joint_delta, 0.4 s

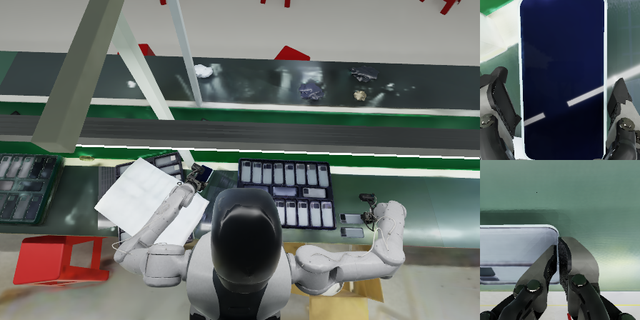R joints -43 -8 16 -50 -3 -30 52, 236 -700 34, 0 0 -100, 0 -100 0, 1. L joints 80 -46 -60 -105 55 8 -42, 432 236 54, 61 -20 -77, -41 -91 -9, 89. Camera 54 9 1323, 37 0 -93, 3 -100 1

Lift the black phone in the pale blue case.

R491480494526495494484499 L500499499498501500500459
